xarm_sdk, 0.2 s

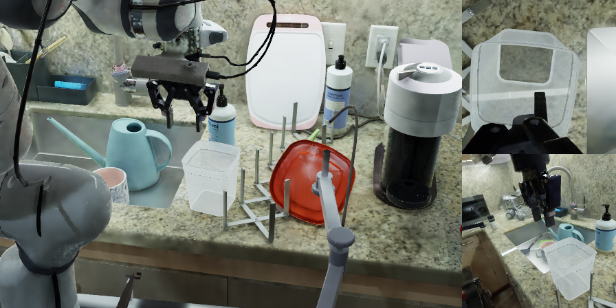R 407 -161 367, 3 -1 -100, 17 99 -1, 57. Camera -642 -347 965, 84 8 -53, 9 -100 0
arm.set_servo_cartesian([407.1, -161.4, 367.1, -179.7, 1.8, 170.4])
arm.set_gripper_position(549)

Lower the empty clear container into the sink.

arm.set_servo_cartesian([431.5, -164.3, 348.9, -180.1, 0.9, 166.8])
arm.set_gripper_position(481)
